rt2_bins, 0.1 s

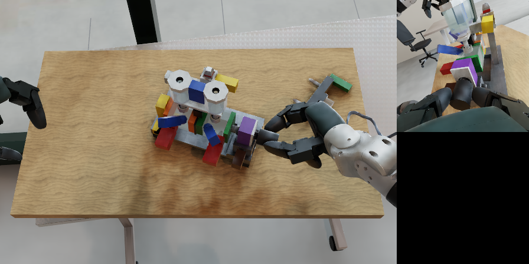R 323 -89 164, 1 96 -28, 94 -11 -33, 26, tips -26 61 124, -24 94 121, -53 37 50. L 281 262 249, -34 -59 -74, 92 -36 -14, 48, tips 21 51 121, 23 107 118, 49 35 47. Camera 1 3 803, 46 3 -89, 1 -100 -3

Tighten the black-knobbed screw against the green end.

0 128 128 128 134 146 128 211 128 128 128 128 127 128 128 128 128 128 128 128 128 128 128 111 128 128 128 128 128 128 128 128 128
